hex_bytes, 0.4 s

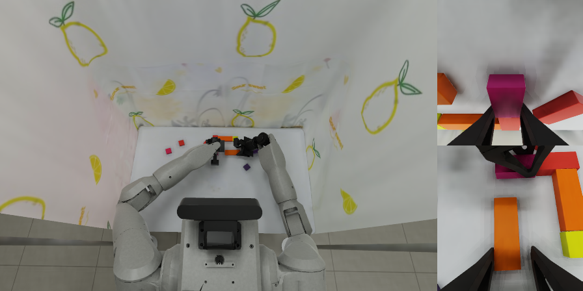R 93 1269 504, -62 79 3, 4 -1 100, 43. L -34 1273 532, 1 94 35, -100 0 1, 29. Camera 1290, -1 92 39, 100 1 0

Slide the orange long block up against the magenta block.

7AC7EC7CF8088037FF8B67FA8027F78087F07F3FFF
